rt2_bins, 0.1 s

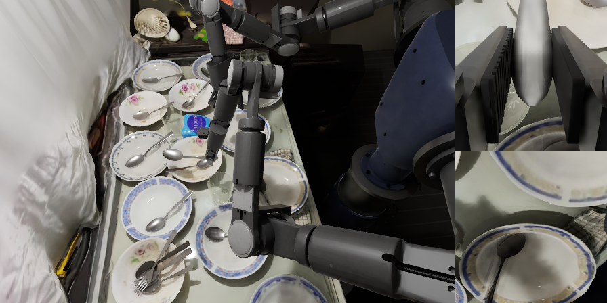R 482 -108 194, -23 16 -96, -62 -79 1, 72. L 501 77 185, 20 -1 -98, -3 -100 1, 19. Camera 344 493 850, 14 -56 -82, -97 -24 0

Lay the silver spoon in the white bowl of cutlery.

0 128 127 128 128 128 128 0 135 142 128 127 129 158 255
